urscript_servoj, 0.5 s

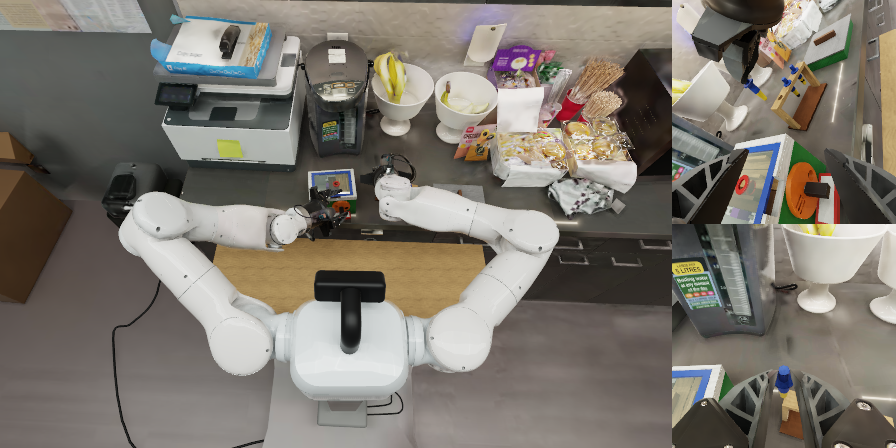R joints 7 -46 -12 -112 123 8 -64, 565 -99 170, 82 5 -58, 6 -100 1, 9. L joints -37 -47 63 -125 -60 -5 23, 450 26 142, 61 -67 -42, -74 -29 -61, 62. Camera -162 16 1101, 49 2 -87, 3 -100 -1
servoj([0.1221, -0.7974, -0.2123, -1.9580, 2.1418, 0.1356, -1.1110]) # right
rq_move(230) # right
servoj([-0.6491, -0.8235, 1.1062, -2.1810, -1.0511, -0.0947, 0.4074]) # left
rq_move(73) # left

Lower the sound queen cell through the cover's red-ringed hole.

servoj([0.1147, -0.9821, -0.1361, -1.9199, 2.2046, 0.0941, -1.2544]) # right
rq_move(232) # right
servoj([-0.4511, -0.7864, 1.1011, -2.1877, -0.9020, -0.2232, 0.6776]) # left
rq_move(71) # left
